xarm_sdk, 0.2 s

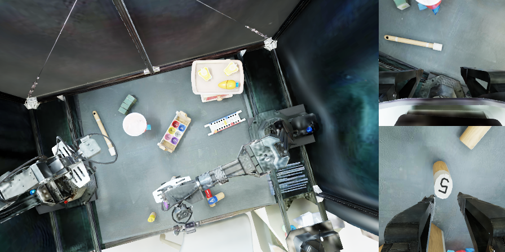R -96 21 105, 0 6 -100, -14 99 6, 23. L 77 279 253, 5 -9 -99, -92 -39 -1, 60. Camera 41 -83 1002, 9 -3 -100, -25 -97 0
right.set_servo_cartesian([-96.2, 20.8, 104.7, 176.8, 0.3, -171.9])
right.set_gripper_position(329)
left.set_servo_cartesian([77.1, 278.6, 252.9, -179.3, -5.9, -67.0])
left.set_gripper_position(850)

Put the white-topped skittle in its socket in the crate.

right.set_servo_cartesian([-95.9, 21.6, 104.2, 176.6, 0.3, -172.1])
right.set_gripper_position(371)
left.set_servo_cartesian([77.1, 278.7, 252.9, -179.3, -5.8, -66.9])
